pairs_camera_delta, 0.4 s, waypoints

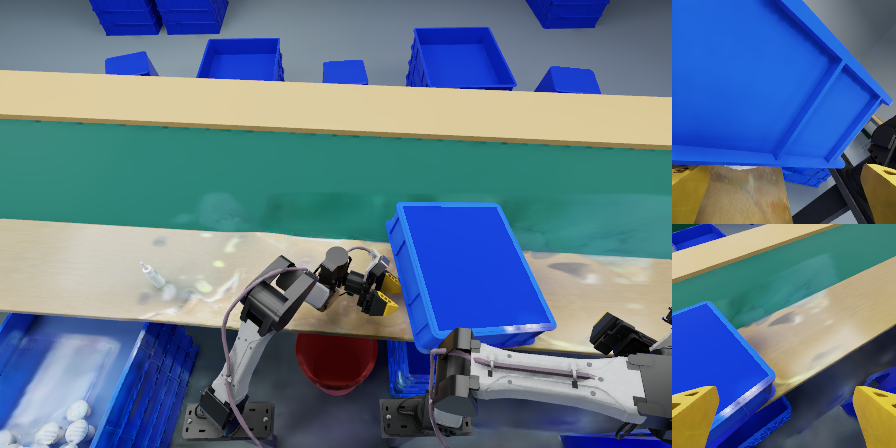R 494 183 596, 48 -30 83, 82 49 -30, 82. L 154 189 953, 93 31 -19, -28 29 -91, 94. Camera 974, -1 -57 -82

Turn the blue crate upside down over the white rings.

R: position x=+0 y=+0 z=+0 rotation rx=+0.0 ry=+0.0 rz=-0.1 grip=-1 | L: position x=+2 y=+8 z=+12 rotation rx=+1.0 ry=-2.0 rz=+1.9
